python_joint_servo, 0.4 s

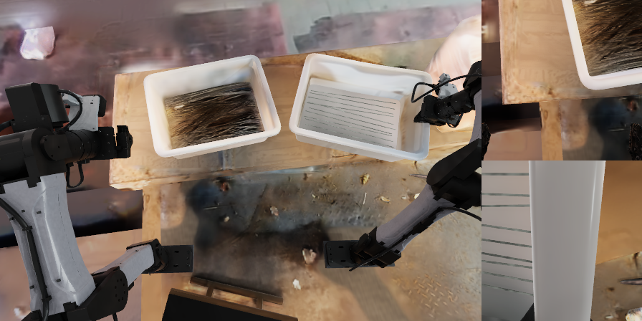R joints -32 123 115 -74 -9 -14, 396 -522 138, 19 6 -98, -29 -95 -12, 12. L joints 12 76 99 -85 6 9, 268 351 323, 47 0 -88, 1 -100 0, 94. Camera 26 50 856, 33 0 -94, -3 -100 -1
right.servo_j([-0.553, 2.146, 2.011, -1.294, -0.153, -0.240])
right.gripper.move(0.012)
left.servo_j([0.206, 1.325, 1.729, -1.486, 0.098, 0.165])
left.gripper.move(0.094)

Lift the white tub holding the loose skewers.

right.servo_j([-0.560, 2.101, 2.026, -1.330, -0.262, -0.238])
right.gripper.move(0.000)
